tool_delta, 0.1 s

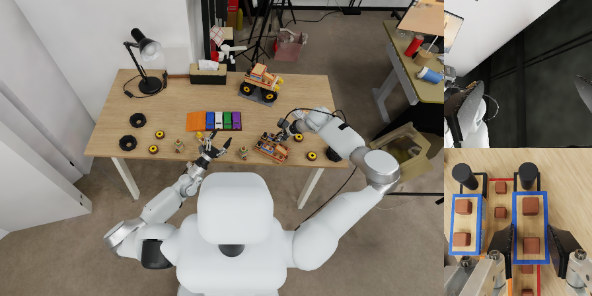R 271 1102 781, -42 87 26, 53 1 85, 31. L 9 952 702, 61 -50 62, -66 -75 4, 83. Camera 1177, 0 84 55, 100 1 0

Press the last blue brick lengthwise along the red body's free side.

R499497507500500501487 L500500500500500500501
